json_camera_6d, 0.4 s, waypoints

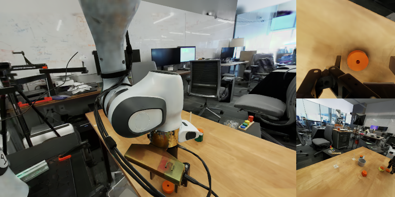R 50 266 402, 4 95 32, -85 -14 50, 80. Camera 403, -6 -95 -31
{"arm": {"position": [0.050, 0.266, 0.402], "rotation": [-0.522, 0.294, -0.801, -0.852, -0.140, 0.504], "gripper": 0.080}}

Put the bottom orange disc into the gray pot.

{"arm": {"position": [0.063, 0.271, 0.403], "rotation": [-0.536, 0.290, -0.793, -0.843, -0.125, 0.523], "gripper": 0.080}}
